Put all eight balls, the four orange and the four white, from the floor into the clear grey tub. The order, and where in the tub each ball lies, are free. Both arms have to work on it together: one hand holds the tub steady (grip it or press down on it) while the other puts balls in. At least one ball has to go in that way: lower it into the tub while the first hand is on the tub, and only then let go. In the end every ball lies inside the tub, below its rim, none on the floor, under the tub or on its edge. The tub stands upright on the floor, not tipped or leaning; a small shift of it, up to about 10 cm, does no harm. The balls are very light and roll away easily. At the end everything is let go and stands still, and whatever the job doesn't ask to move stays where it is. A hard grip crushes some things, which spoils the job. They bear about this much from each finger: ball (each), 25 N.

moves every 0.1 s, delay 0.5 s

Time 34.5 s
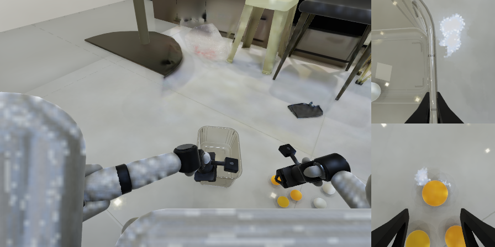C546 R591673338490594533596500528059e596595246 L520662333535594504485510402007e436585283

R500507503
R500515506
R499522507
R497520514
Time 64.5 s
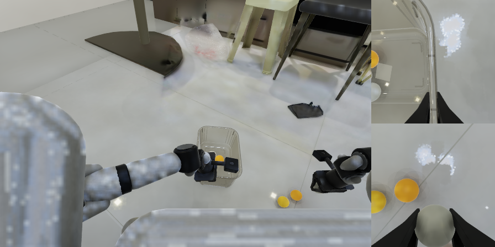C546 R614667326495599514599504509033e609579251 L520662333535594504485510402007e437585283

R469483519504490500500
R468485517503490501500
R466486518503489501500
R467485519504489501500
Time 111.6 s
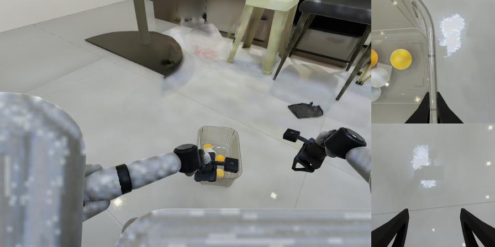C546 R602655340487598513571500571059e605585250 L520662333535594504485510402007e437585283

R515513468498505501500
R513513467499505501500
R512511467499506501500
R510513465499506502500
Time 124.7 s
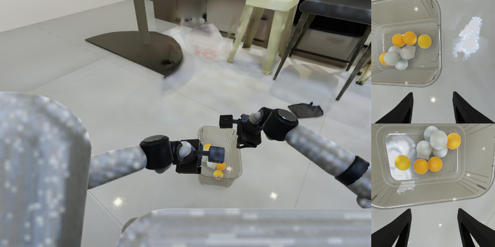C546 R544639358482596520517483597053e597583272 L507639333541589520488527404045e418571275

hold
hold
hold
hold
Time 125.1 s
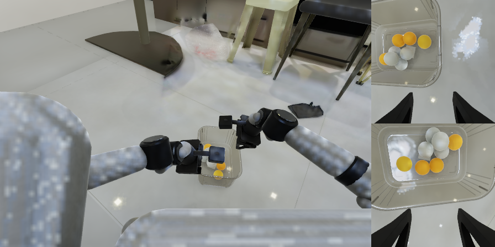C546 R544639357481596519517484597053e597583272 L507639332541589520488527404045e418571275

hold
hold
hold
hold
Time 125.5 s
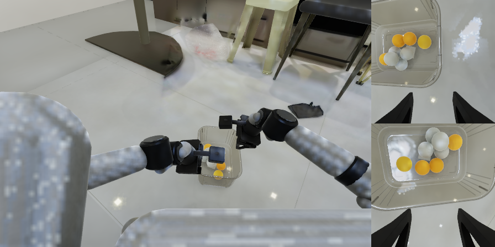C546 R544639357481596519517484597053e597583272 L507639332541589520488527404045e418571275

hold
hold
hold
hold
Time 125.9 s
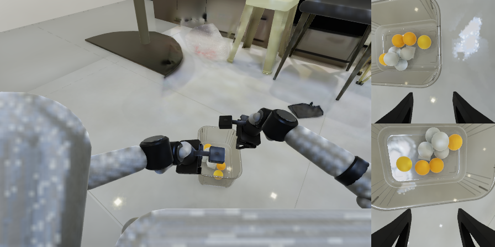C546 R544639358481596519517484597053e597583272 L507639332541589520488527404045e418571275

done
